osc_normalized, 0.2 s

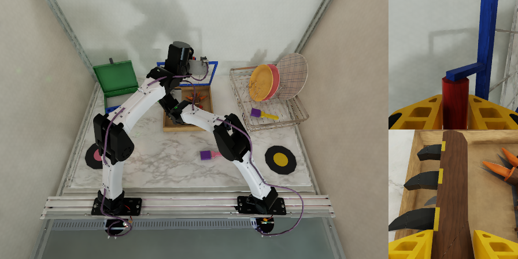R 467 70 87, 72 4 -69, 4 -100 -1, 34. L 533 7 332, 90 -23 -36, -37 -2 -93, 18. Camera -116 -2 854, 51 -2 -86, -1 -100 2

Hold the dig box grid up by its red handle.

[0.009, -0.025, -0.128, -0.007, 0.014, 0.048, 1.00, 0.000, 0.000, 0.000, 0.000, 0.000, 0.000, 0.73]
